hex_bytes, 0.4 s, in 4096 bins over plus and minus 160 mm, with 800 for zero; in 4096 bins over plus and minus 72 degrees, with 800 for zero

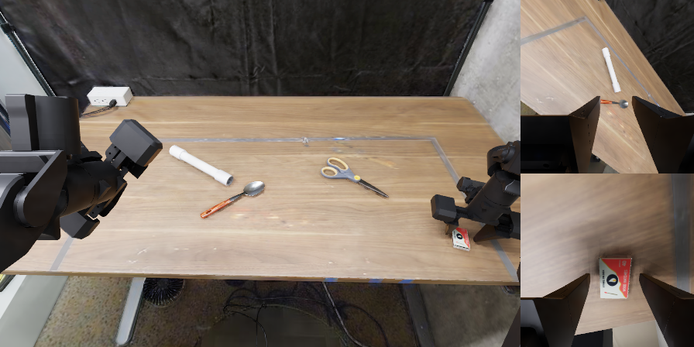R 476 613 364, -2 100 -3, 95 1 -32, 59. L -226 355 331, 1 65 76, 67 -57 47, 38. Camera 632, -1 73 68, 100 2 0

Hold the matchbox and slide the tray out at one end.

80380684580080080051E7FE7FC7FD808800546D9C
